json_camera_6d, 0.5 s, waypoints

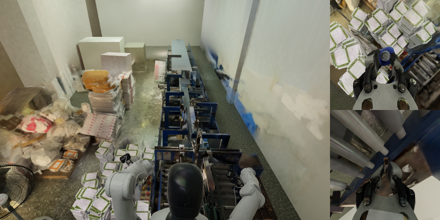R 636 651 1504, 1 63 77, 72 -54 44, 9. L -261 438 1272, -50 29 81, 72 -39 58, 27. Camera 1634, 0 -83 -55
{"right": {"position": [0.636, 0.651, 1.504], "rotation": [-0.695, -0.552, 0.461, 0.719, -0.541, 0.436], "gripper": 0.009}, "left": {"position": [-0.261, 0.438, 1.272], "rotation": [-0.484, -0.875, 0.011, 0.716, -0.389, 0.580], "gripper": 0.027}}

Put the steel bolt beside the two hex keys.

{"right": {"position": [0.637, 0.626, 1.485], "rotation": [-0.696, -0.552, 0.459, 0.718, -0.541, 0.438], "gripper": 0.000}, "left": {"position": [-0.261, 0.438, 1.272], "rotation": [-0.488, -0.873, 0.012, 0.715, -0.391, 0.579], "gripper": 0.000}}
